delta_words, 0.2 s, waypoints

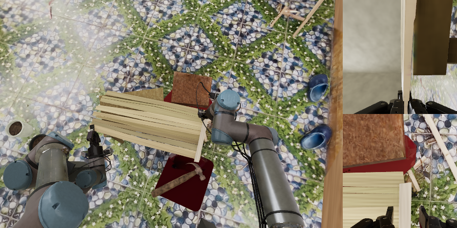R 191 892 220, -5 100 0, 97 5 -25, 44. L -437 957 193, -23 0 97, -1 100 0, 7. Camera 959, 0 96 27, 100 0 0

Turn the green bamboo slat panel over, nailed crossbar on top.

R left 3 near 3 tipright 3 open 1 L right 0 close 7
